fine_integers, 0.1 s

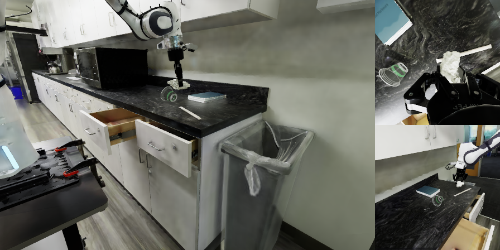R 682 -23 138, 18 -2 -98, -57 -82 -9, 50. Camera 87 -737 248, 63 70 -34, 74 -67 1
68223,-2333,13827,-29456,9404,-2725,4992

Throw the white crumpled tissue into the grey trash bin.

69840,-6342,14302,-28749,10709,-3507,982
